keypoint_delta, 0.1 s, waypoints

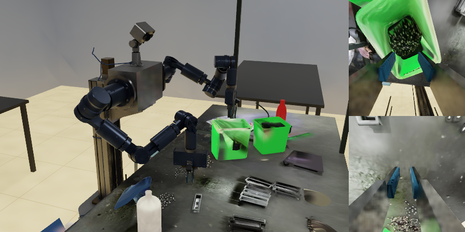R 78 863 1442, 0 100 -2, -98 0 20, 19. L 318 649 1811, 1 100 -1, -28 -1 -96, 41. Base. Camera 911, 0 34 94, 100 0 0

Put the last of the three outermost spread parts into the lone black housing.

R488499533494501507503500504 L501499499500501506498500497 B500500500
